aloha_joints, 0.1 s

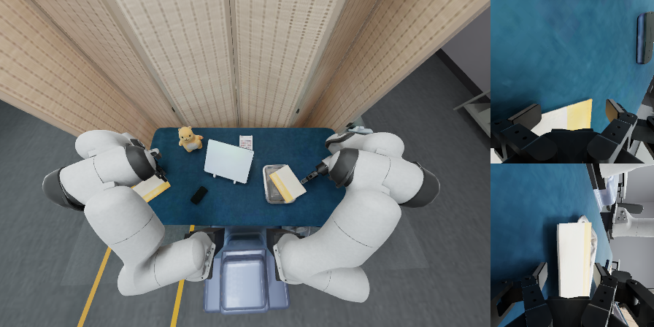R joints -18 44 -15 -108 31 85 52, 364 -362 45, -47 77 -43, -21 38 90, 60. L joints 18 42 21 -104 -16 104 50, 384 521 23, -46 -42 -78, -57 -53 62, 85. Camera 140 -15 884, 38 2 -93, 2 -100 -1
[0.312, 0.740, 0.360, -1.809, -0.286, 1.809, 0.877, 1.00, -0.316, 0.760, -0.267, -1.889, 0.546, 1.489, 0.904, 0.71]

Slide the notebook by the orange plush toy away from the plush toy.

[0.347, 0.729, 0.378, -1.826, -0.284, 1.818, 0.907, 1.00, -0.292, 0.710, -0.267, -1.969, 0.567, 1.540, 0.898, 0.71]
